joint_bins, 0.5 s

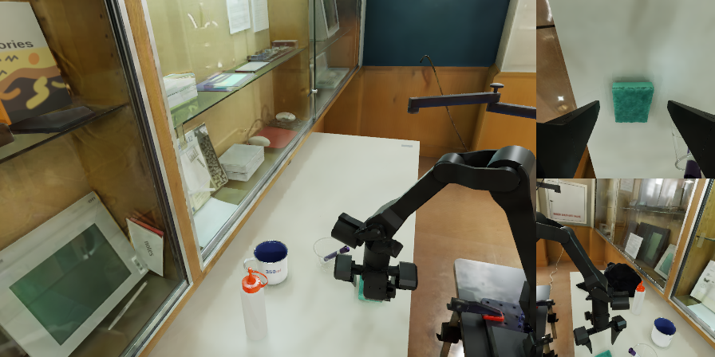R joints -21 116 58 -25 15 -116, 306 -165 60, 2 -28 -96, 100 7 0, 78. Camera 306 507 738, 32 -81 -49, -94 -33 -6

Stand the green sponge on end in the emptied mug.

127 136 128 136 128 127 235
